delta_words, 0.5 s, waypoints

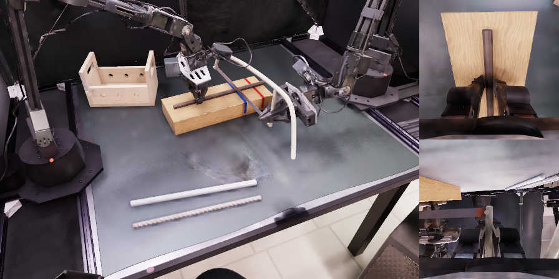R 132 502 621, -93 18 -31, 30 -5 -95, 2. L -39 533 749, 13 99 5, -38 0 92, 12. Camera 596, -1 68 73, 100 1 0

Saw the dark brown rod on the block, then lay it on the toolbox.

R left 51 up 3 away 113 tipnear 2 cw 2 tipright 1 close 2 L close 12
